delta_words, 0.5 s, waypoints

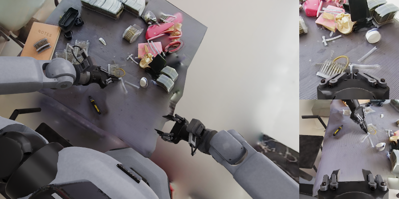R 41 870 157, -60 71 37, 53 0 85, 57. L -143 961 371, 53 81 24, 43 -1 -90, 5. Camera 970, 0 96 28, 100 0 0

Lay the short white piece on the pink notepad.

R right 0 tipaway 0 open 1 L right 2 up 40 away 3 cw 1 close 5
